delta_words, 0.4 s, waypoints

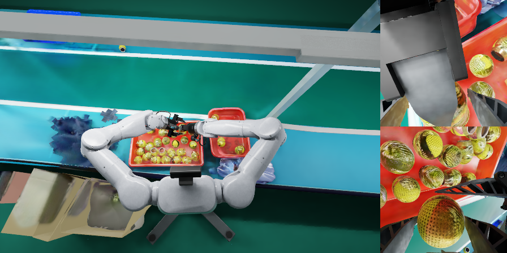R -51 1147 402, -64 72 27, -76 -63 -13, 54. L -54 1148 404, 69 72 8, -31 40 -86, 66. Camera 1310, -1 94 34, 100 1 0

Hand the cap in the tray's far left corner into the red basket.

R right 70 down 9 near 1 tipnear 3 tipright 9 close 30 L left 95 down 11 away 17 tipaway 8 cw 10 tipleft 15 open 1
